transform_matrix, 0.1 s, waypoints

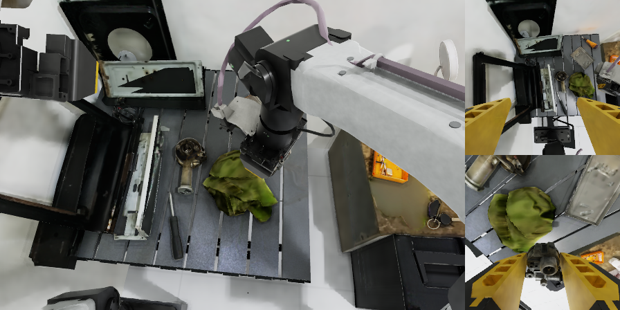R 300 -7 99, 4 8 -100, 87 -49 -1, 45. L 275 267 318, 50 -2 -87, -3 -100 0, 94. Camera 67 9 560, 44 9 -89, 10 -99 -5
right matrix: 0.486 0.873 0.037 0.300 0.869 -0.487 0.082 -0.007 0.089 -0.007 -0.996 0.099; gripper: 0.045
left matrix: 0.868 -0.030 0.496 0.275 -0.025 -1.000 -0.017 0.267 0.497 0.003 -0.868 0.318; gripper: 0.094

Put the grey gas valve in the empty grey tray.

right matrix: 0.502 0.863 0.060 0.352 0.857 -0.505 0.103 0.002 0.119 -0.001 -0.993 0.104; gripper: 0.000
left matrix: 0.867 -0.030 0.497 0.275 -0.025 -1.000 -0.017 0.267 0.497 0.003 -0.868 0.318
